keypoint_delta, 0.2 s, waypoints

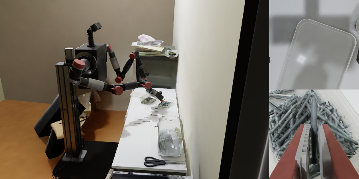R 237 800 1907, 60 70 39, 54 0 -84, 6. L 111 720 2188, 33 94 -2, -9 0 -100, 70. Camera 859, 0 34 94, 100 0 0

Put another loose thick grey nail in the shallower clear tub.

R500512500501502495495502506 L500500500
